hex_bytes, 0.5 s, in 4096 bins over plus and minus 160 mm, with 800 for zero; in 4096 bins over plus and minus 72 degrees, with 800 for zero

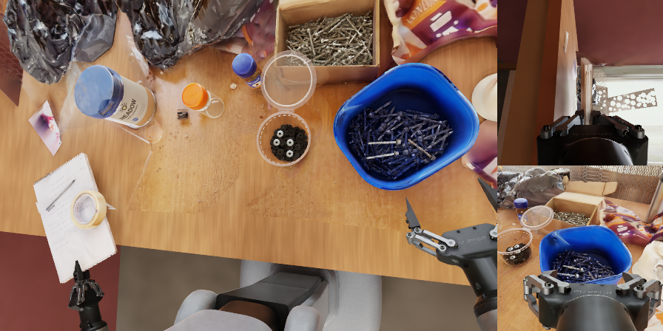R 119 566 4, -22 58 78, 96 -2 28, 102. L -750 669 -202, -38 4 92, -1 -100 4, 10. Camera 732, -34 94 8, 94 34 0

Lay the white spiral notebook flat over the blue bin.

8008008008008008000007D7BEE8467EE7FE801FFF
